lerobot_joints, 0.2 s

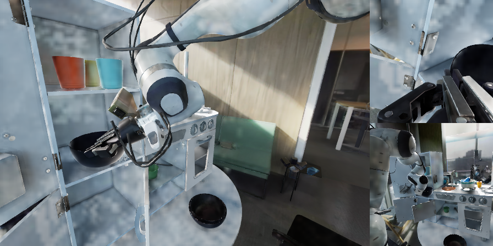R joints -15 17 43 -121 112 162 30, 606 329 434, 51 71 -49, 85 -49 18, 8. Camera 131 413 643, 71 -65 -27, -67 -75 4
{"j1.pos": -14.9, "j2.pos": 16.8, "j3.pos": 42.9, "j4.pos": -120.6, "j5.pos": 111.9, "j6.pos": 162.5, "j7.pos": 29.5, "grip.pos": 9}

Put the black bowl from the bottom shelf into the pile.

{"j1.pos": -17.5, "j2.pos": 4.5, "j3.pos": 45.1, "j4.pos": -131.1, "j5.pos": 115.9, "j6.pos": 157.2, "j7.pos": 32.6, "grip.pos": 0}
